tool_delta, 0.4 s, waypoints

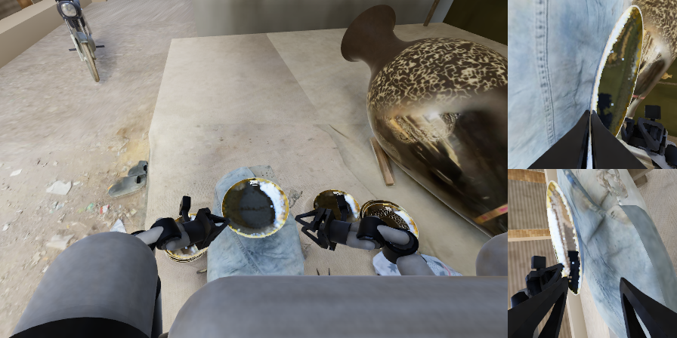R 138 582 338, -75 45 48, 44 89 -15, 51. L -83 588 349, 70 46 55, 43 -88 20, 2. Base. Camera 929, 0 72 69, 100 0 0

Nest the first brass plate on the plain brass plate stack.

R500498513500500501501 L488501520501495501498 B500500500
